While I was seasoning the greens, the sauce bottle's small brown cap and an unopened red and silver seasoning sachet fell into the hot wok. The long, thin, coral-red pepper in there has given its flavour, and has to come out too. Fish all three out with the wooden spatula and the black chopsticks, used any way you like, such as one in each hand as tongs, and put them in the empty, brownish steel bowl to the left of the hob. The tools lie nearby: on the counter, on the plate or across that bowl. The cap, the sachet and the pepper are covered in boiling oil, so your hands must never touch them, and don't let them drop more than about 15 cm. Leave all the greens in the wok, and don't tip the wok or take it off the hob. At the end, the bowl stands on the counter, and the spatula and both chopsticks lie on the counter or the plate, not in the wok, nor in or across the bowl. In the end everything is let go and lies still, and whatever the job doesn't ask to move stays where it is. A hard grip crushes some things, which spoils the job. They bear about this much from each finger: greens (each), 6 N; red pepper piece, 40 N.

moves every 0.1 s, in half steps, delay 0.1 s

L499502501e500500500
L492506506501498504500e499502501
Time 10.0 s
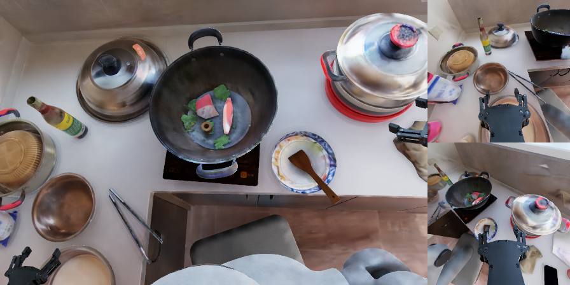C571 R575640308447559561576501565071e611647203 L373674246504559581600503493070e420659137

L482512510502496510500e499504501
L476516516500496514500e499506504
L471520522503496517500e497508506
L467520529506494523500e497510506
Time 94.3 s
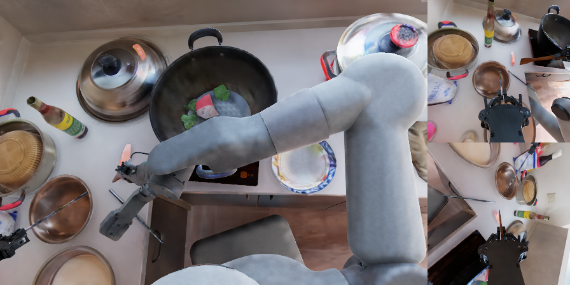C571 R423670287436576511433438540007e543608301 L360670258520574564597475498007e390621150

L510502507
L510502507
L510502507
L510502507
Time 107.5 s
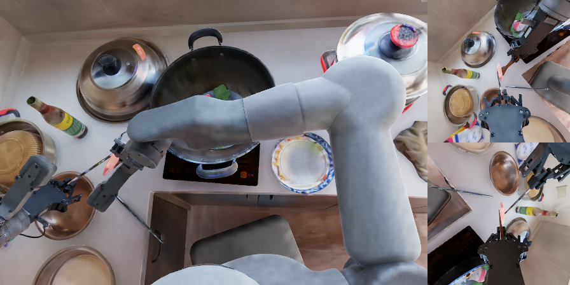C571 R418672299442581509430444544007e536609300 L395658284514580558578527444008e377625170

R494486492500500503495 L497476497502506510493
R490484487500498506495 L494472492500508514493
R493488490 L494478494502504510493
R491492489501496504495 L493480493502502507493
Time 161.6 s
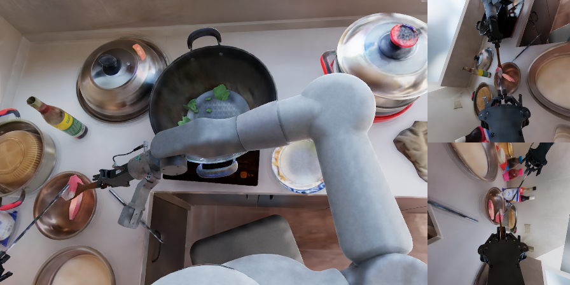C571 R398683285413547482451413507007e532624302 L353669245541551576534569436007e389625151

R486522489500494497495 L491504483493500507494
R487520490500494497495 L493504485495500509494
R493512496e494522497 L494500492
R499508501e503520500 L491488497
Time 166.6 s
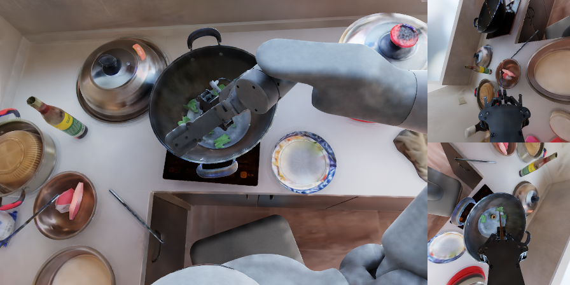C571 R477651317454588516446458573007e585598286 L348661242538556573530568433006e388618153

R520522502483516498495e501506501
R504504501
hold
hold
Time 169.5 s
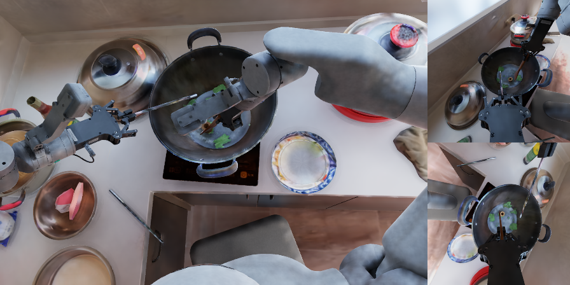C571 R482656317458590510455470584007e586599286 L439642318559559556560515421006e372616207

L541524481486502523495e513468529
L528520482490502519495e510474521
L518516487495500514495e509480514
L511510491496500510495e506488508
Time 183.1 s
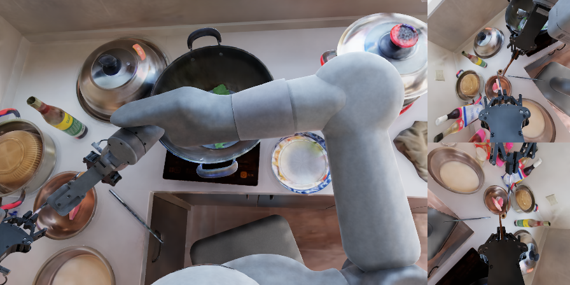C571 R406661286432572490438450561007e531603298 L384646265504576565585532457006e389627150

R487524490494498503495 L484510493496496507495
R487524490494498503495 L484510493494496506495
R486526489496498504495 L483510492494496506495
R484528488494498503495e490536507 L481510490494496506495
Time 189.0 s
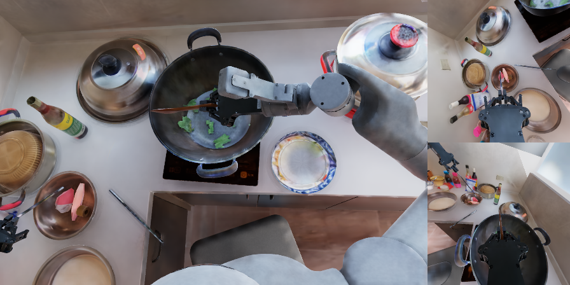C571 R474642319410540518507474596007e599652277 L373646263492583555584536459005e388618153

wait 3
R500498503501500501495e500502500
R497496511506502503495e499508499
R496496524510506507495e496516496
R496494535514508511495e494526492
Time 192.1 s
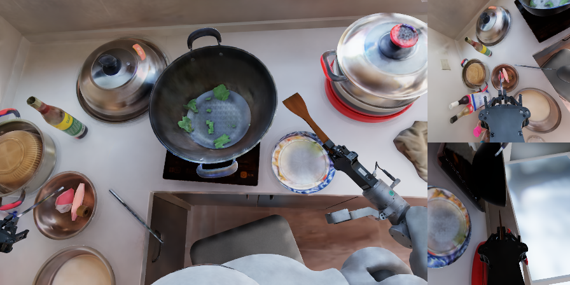C571 R550687303434501575504400504007e587660180 L373646263492583555584536459005e388618153

R539566402477490472495e482434455
R535552414480492478495e484444465
R530540429483494483495e487454473
R523528447486496489495e490466482
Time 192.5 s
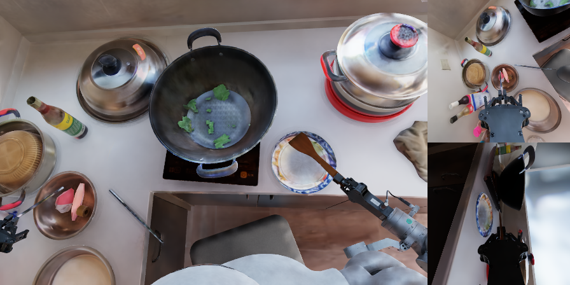C571 R556697286431522569487402517007e584649172 L373646263492583555584536459005e388618153

R516518469490498493495e493480490
R508508486e496492496
R504504496
R501504499
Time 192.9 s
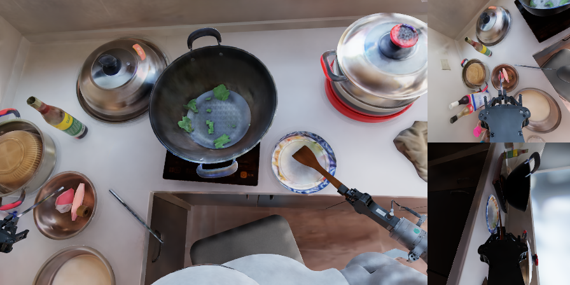C571 R557699282431526567484404521007e583646170 L373646263492583555584536459005e388618154

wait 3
L507504513503502497496e494504506
L526516545510506484496e479516522
L553528581515508470496e464528543
L567534600516508463496e455534559
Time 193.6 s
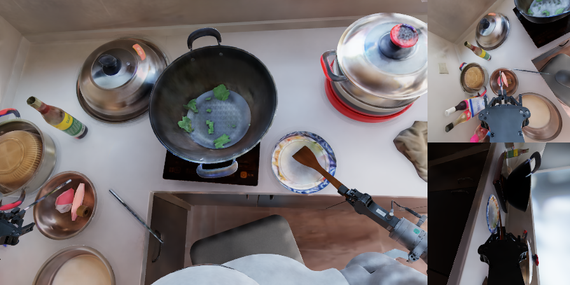C571 R558699282431527567484404521007e583646170 L378649272502579561586530459005e384621158

L574536599513508463496e457532565
L565532582509506467496e466526559
L545520551504502479496e478516540
L519508521500500492496e490506519
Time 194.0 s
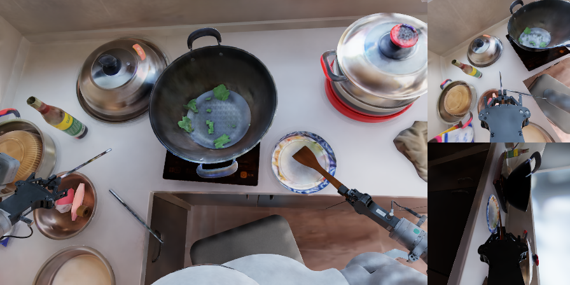C571 R558699282431527567484404522007e583646170 L390655287519573566589515457005e378625167

L503500506
hold
hold
hold
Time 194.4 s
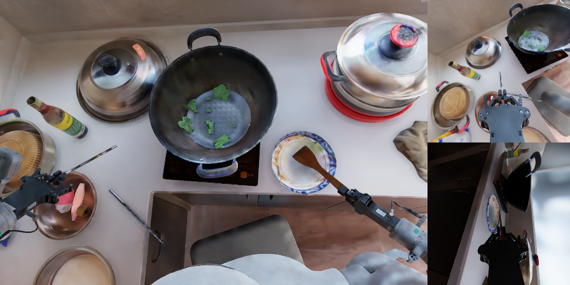C571 R558699282431527567484404522007e583646170 L391655289521573565589513457005e377626170

hold
L506506508501502499496e499500501
L519520526506504497496e496504510
L535536547510504493496e491508521
L554552563512504487496e486512531
L564560569515502484496e485512538
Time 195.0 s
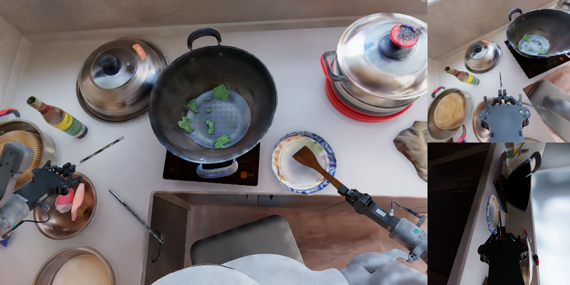C571 R558699282431527567484404522007e583646170 L395660296524568569589512457005e376627173

L566564567514498480496e485514541
L561566555509492479496e488512541
L550564543505488480496e489512537
L539554529502488483496e494508530
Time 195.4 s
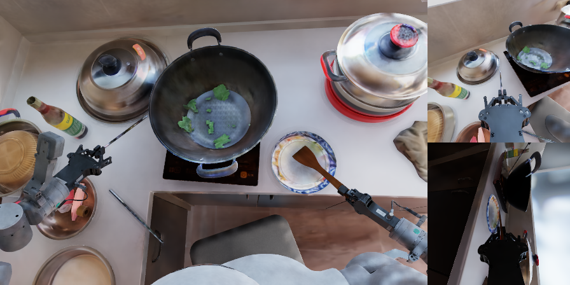C571 R558699282431527567484404522007e583646170 L408672311529556578593503463005e373630181

L524536515500492489496e496504518
L511514505e499500507
L504500501
hold
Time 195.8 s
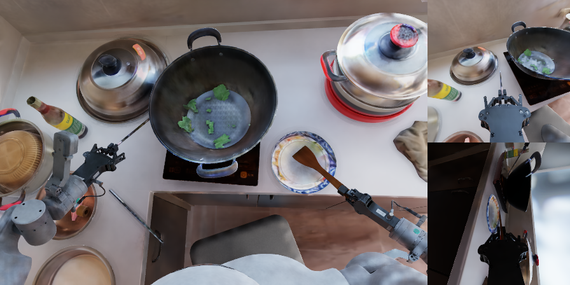C571 R558699282431527567484404522007e583646170 L410677312529555578594499466005e372631184

hold
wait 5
R500502500 L497510492
R500506500 L495518485
R500504500 L495518485
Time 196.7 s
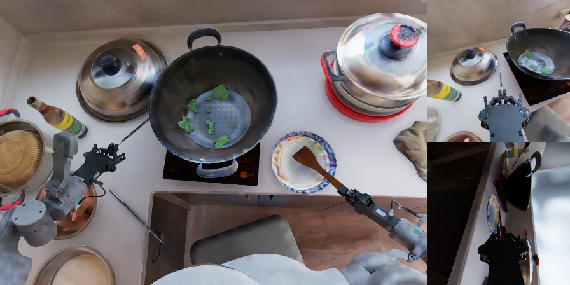C571 R558700282431527567484404522007e583646170 L410678311529554579594499466005e373630183

R500504500 L495518485
R500506500e510492504 L494520483
Re510490504 L496516487
R500504500 L497516486494500503496
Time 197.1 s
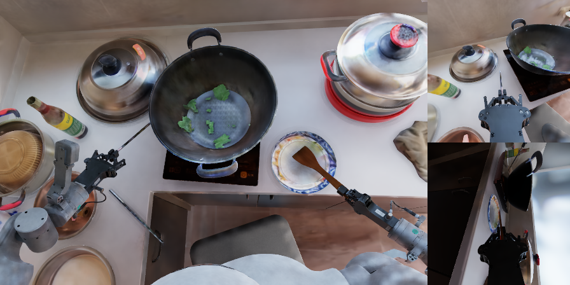C571 R558701282431527567484404522007e583646171 L409681309529554579594498466005e373630181

R500504500 L495520482490500504496
R500504500 L494516486492500503496
R501504501 L491520486490500504495
R501506501 L491524483487500504495
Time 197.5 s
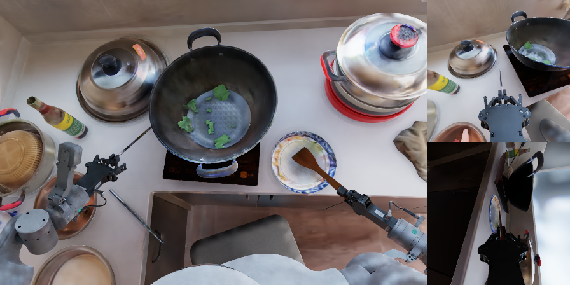C571 R558702282431527567484404522007e584645171 L409684306528559575594499466006e373630180

R499504501 L493518487492500503495
R499504501 L494518489492500503495
R500506503 L493524485487500504495
R500504503 L494518489489500503495
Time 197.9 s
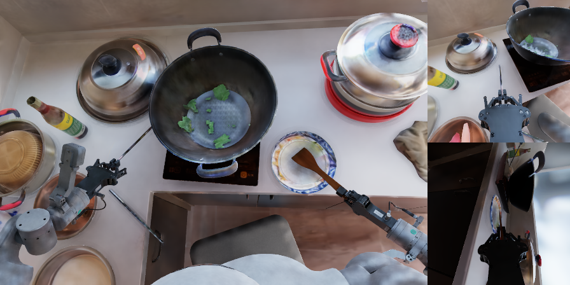C571 R558703282431527567484404522007e584646171 L408688303527565571594498466006e373630180

R500502503 L494518489490500504495
R500504500 L494522486487500504495
L494518489492500503495
R501504501 L494518492492500503495
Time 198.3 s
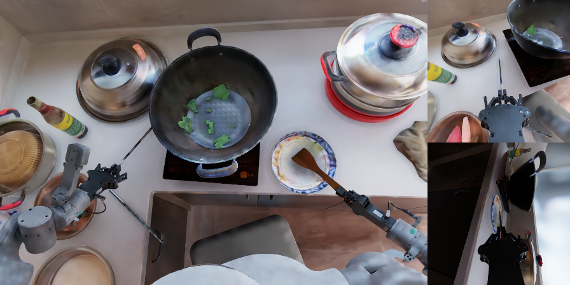C571 R558704282431527567484404522007e584647172 L407691301525570566594498466006e373630181

R500506503 L493526487487500504495
R499504501 L496520490490500504495
R499504501 L496518490490500504495
R501504501 L494524486487500504495
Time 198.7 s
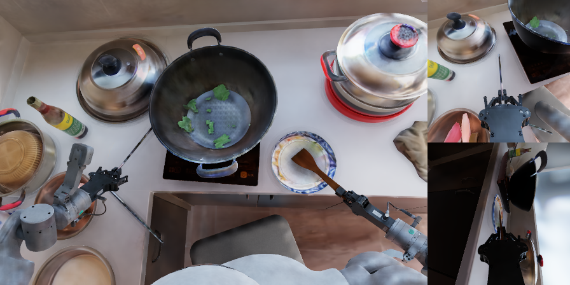C571 R557705282431527567484404522007e584647172 L406695299523575561594499466006e373630183

L497518492492500503495
R499502501 L496520493492500503495
R499504501 L494528489486500503495
L496522490489500503495
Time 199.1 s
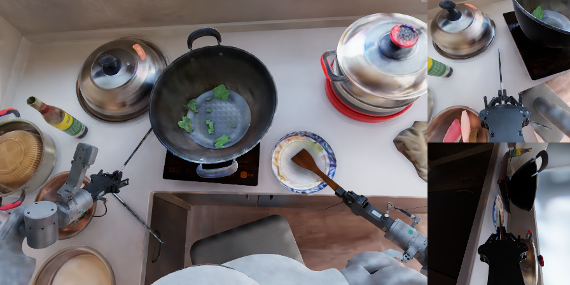C571 R558706282431527567484404522007e584648172 L406698297522579557594498466006e372631184

R501502501 L497520492490498504495
R501504501 L496526490487498504495
L498520493492500503495
R499502501e509494503 L497522492490500502495
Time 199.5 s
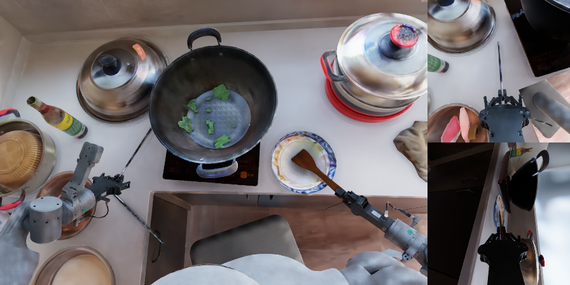C571 R558707282431527567484404522007e584648172 L405702296519584551594499467006e372632188

R499502501e509494503 L497528489487500504495
L497522492490500502495
L498520493490500502495
R501502501 L497524492489500503495
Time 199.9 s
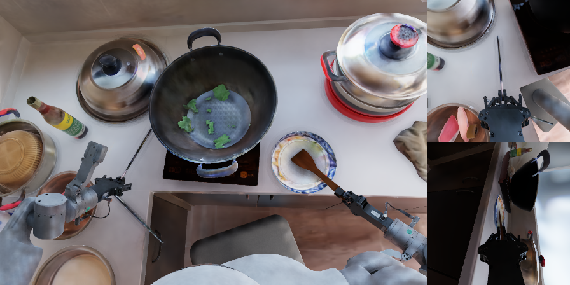C571 R557707282431527567484404522007e585648172 L404706294518587545594498467006e371632190

L498524493490500504495
L498522493492500503495
R500502500 L497520492490500502495
L497520492490500502495
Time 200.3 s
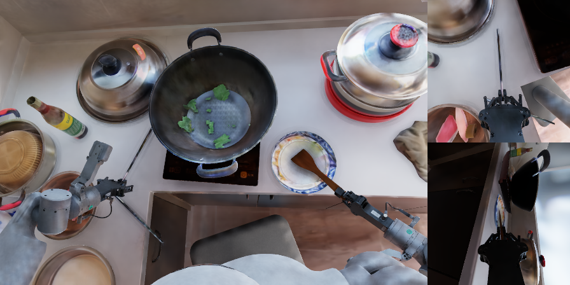C571 R558707282431527567484404522007e585648173 L404710293516590540594498467006e371633193

L497518494492500503495
R499502501 L499516496493500502495
L499516496493500502495
L500516494493500502495
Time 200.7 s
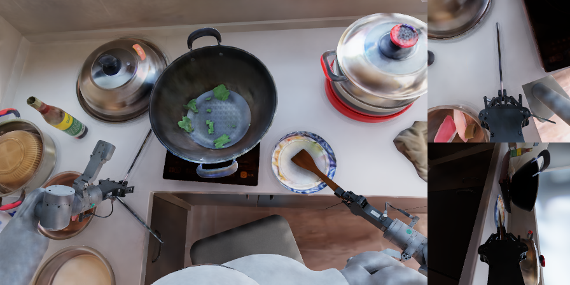C571 R557708282431526567484404521007e585648173 L404712293514592536594498467006e371634196

R501504499 L500514494493500502495
L499512496493500502495e499490513
L499512496e499488513
L496508499
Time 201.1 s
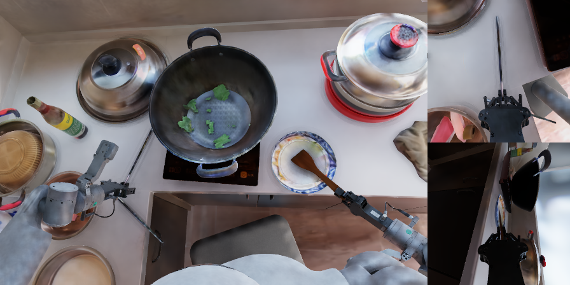C571 R558708282431527567484404522007e585648173 L404714292514593533594497467006e371633198

L497506497497500503495
L497508497
L499508499496500501495
L499510499
